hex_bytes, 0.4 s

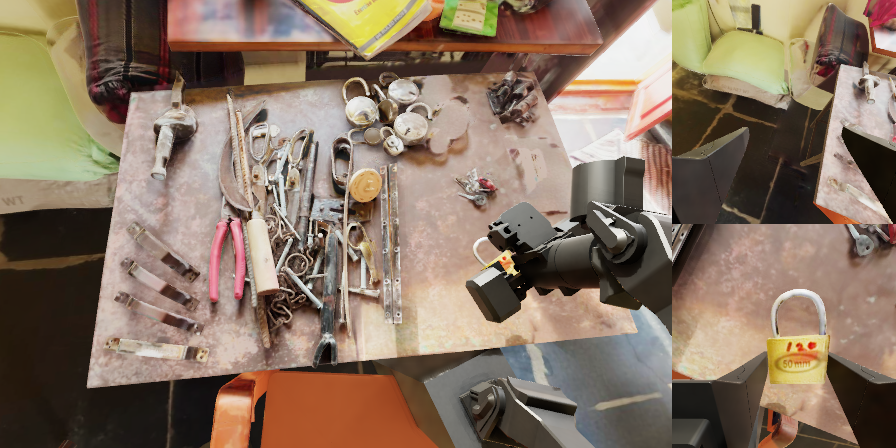R 267 495 102, -6 99 14, 86 -2 50, 46. L -477 288 -26, -32 64 70, 91 0 42, 86. Camera 564, 1 94 34, 100 -1 0

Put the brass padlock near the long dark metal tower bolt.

6567F99D1822801842FFD800800800800800800000
